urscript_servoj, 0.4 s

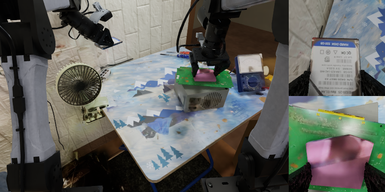R joints 3 100 79 -60 2 6, 355 -215 117, 16 -2 -99, -6 -100 1, 72. L joints 0 127 119 -49 30 38, 549 144 178, 46 -50 -74, -74 -68 0, 67. Camera -153 12 461, 76 -1 -64, -5 -100 -4
servoj([0.0541, 1.7479, 1.3874, -1.0448, 0.0292, 0.1046]) # right
rq_move(61) # right
servoj([0.0001, 2.2232, 2.0843, -0.8631, 0.5205, 0.6650]) # left
rq_move(73) # left

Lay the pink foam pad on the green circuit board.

servoj([0.0522, 1.7343, 1.3543, -0.9932, 0.0225, 0.1211]) # right
rq_move(105) # right
rq_move(103) # left
